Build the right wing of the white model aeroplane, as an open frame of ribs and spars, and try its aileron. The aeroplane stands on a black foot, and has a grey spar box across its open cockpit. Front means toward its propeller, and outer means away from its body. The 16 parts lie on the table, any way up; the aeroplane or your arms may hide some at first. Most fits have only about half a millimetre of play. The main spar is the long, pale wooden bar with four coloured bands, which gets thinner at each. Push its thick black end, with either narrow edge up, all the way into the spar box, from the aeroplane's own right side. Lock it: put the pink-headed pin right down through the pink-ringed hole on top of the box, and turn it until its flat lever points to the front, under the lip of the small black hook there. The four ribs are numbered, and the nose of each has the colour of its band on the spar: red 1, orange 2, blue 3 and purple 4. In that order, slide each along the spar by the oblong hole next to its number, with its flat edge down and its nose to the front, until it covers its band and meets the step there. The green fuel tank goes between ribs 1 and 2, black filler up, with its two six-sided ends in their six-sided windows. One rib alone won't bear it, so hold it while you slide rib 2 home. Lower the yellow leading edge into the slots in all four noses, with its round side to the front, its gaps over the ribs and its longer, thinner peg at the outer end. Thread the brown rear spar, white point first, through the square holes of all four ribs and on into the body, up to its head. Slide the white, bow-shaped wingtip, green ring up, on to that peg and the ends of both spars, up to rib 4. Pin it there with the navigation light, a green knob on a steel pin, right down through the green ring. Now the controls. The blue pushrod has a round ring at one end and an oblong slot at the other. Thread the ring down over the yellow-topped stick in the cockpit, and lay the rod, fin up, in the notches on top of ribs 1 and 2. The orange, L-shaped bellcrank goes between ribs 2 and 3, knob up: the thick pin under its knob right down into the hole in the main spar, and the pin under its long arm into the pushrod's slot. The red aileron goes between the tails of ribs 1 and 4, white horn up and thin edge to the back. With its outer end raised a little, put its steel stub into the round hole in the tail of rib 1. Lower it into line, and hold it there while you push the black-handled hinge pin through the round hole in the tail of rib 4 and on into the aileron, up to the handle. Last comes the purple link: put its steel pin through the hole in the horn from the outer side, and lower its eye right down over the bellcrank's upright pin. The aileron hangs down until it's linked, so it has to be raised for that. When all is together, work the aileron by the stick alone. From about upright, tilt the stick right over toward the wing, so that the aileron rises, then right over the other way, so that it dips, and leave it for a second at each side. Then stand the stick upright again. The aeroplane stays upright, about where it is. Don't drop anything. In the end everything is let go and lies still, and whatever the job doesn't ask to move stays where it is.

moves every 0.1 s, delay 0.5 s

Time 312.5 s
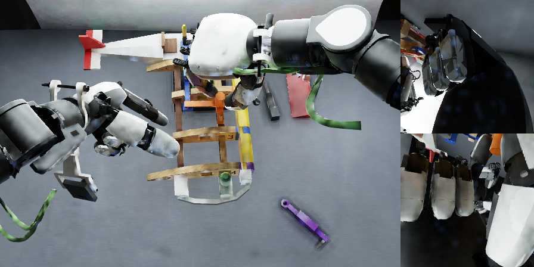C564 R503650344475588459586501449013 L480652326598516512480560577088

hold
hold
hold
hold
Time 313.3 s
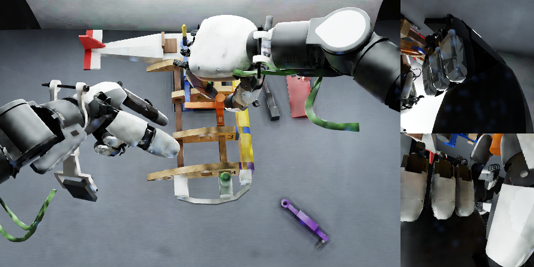C564 R503651344475588459586501448013 L480652326598516512480560577088

R500499500500500500507
R500499500500500500505
R500499500500500500505
hold
R504489507500500500496
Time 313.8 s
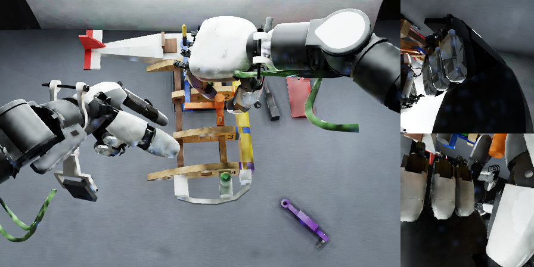C564 R504652344475588459585501448020 L480652326598516512480560577088

R507479513
R512477517502503502500
R516481519504506504500
R533498522507515505500
R550511527510525506500
R563523529508533501500
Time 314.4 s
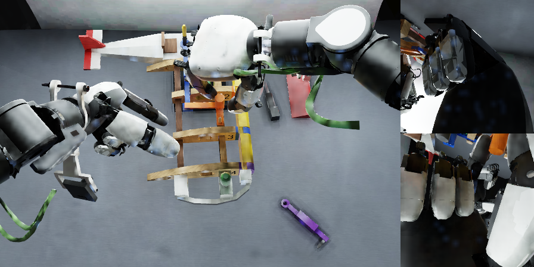C564 R504650344475587458586500449022 L480652326598516512480560577088

R569529529504538497500
R563530529501537493500
R555532524496537492500
R541530521496531490500
